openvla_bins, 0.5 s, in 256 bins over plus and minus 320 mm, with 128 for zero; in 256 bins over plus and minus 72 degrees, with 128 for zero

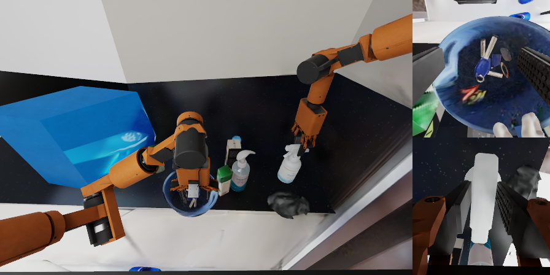R 329 41 700, 10 70 70, 16 69 -71, 26. L -34 188 628, -1 66 75, -100 -2 0, 72. Base. Camera 701, 1 -71 -70

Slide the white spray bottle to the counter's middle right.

127 131 127 128 127 126 71 128 128 128 128 128 128 254 128 128 128
